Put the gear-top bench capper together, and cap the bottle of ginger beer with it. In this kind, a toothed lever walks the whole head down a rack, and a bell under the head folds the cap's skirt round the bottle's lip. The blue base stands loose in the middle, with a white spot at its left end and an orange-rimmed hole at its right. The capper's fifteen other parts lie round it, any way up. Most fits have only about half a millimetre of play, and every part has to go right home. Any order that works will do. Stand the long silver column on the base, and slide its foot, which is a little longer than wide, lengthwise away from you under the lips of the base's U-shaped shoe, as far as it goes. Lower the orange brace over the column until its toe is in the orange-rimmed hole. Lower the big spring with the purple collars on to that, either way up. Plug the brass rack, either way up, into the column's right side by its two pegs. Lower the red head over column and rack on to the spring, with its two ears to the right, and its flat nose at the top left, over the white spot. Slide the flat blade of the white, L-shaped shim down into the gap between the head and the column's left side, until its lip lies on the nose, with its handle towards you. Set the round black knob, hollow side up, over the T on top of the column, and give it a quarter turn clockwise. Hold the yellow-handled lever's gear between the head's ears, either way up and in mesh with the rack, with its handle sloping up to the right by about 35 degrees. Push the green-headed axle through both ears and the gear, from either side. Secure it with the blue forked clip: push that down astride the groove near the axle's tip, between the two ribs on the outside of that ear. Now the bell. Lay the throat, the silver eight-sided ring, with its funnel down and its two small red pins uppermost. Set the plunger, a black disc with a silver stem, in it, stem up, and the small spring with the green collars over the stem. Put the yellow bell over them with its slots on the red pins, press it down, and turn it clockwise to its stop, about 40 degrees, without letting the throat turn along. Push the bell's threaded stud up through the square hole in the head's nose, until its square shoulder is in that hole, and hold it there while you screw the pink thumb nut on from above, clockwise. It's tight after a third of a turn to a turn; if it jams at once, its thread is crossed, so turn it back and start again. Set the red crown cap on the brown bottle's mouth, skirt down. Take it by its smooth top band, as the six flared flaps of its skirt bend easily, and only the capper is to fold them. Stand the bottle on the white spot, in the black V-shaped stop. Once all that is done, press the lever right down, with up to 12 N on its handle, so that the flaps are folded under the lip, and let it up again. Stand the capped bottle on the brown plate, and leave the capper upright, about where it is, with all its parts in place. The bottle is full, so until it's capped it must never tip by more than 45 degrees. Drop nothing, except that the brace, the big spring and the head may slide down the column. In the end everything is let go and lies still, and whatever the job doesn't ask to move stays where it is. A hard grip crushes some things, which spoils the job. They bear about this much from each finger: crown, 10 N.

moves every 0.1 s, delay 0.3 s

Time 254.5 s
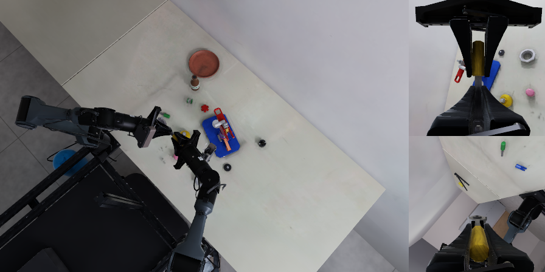C575 R476760324446535577453563438018 L470760327581558499454562436011

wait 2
L491493501
L481487501
L474482501
L470479501
L479485500
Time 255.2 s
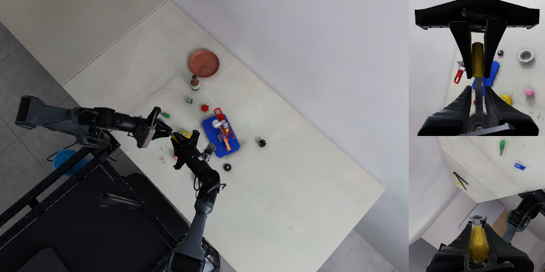C575 R475760323445535576453562437018 L469760327581558498454562437020

L488493500
L495498500
L497498500
L497498500
L497498500
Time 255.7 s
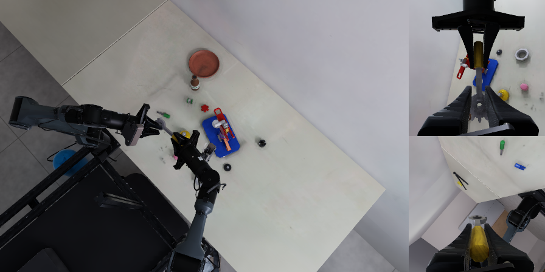C575 R475760323445535576453562437018 L462754327581558498454562437020

L497498500
L498498500
hold
hold
hold
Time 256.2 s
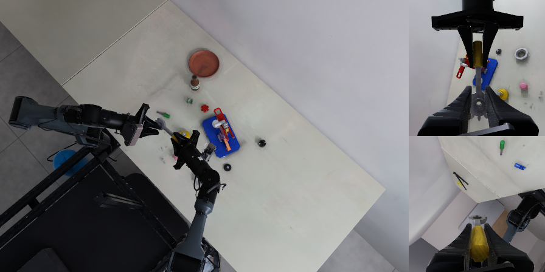C575 R475760323445535576453562437018 L461754327581558498454562437020

hold
R513504493501501495490
R526509487502501489490
R533513482502501485490
R534518478501500484490
R533520475501499484490
R532519475501498484490
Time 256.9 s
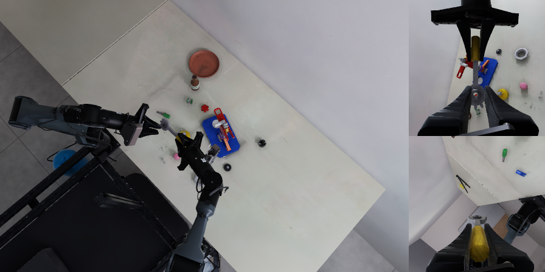C575 R481760322450537578456567440018 L461754327581558498454562437020

R532519476501498484490
R533519477501499484490
R531519478501499484490
R532519479501499484490
R534519479501498484490
